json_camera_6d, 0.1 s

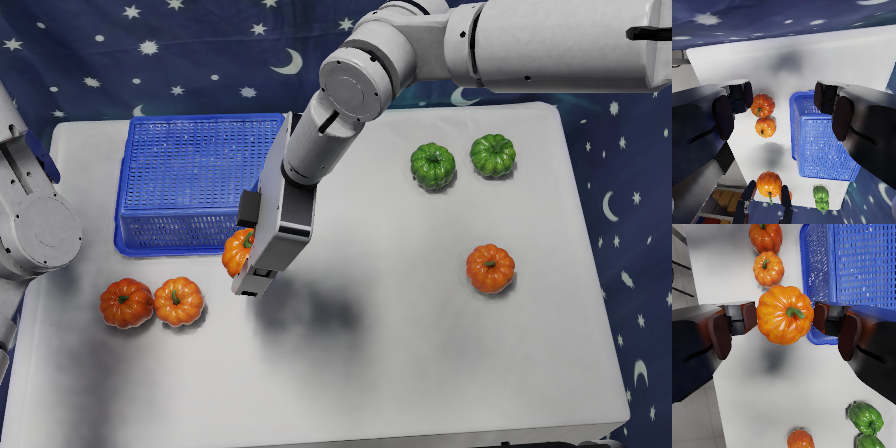R -130 44 906, -33 36 87, 10 -91 41, 79. L -446 -24 907, 6 51 86, 7 -86 51, 101. Camera 1018, 0 -40 -92
{"right": {"position": [-0.130, 0.044, 0.906], "rotation": [-0.939, -0.223, -0.262, 0.101, -0.906, 0.411], "gripper": 0.079}, "left": {"position": [-0.446, -0.024, 0.907], "rotation": [-0.996, -0.031, 0.083, 0.069, -0.858, 0.509], "gripper": 0.101}}

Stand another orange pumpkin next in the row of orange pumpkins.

{"right": {"position": [-0.164, 0.072, 0.938], "rotation": [-0.933, -0.142, -0.332, -0.005, -0.914, 0.405], "gripper": 0.078}, "left": {"position": [-0.445, -0.023, 0.909], "rotation": [-0.996, -0.024, 0.084, 0.064, -0.858, 0.510], "gripper": 0.101}}
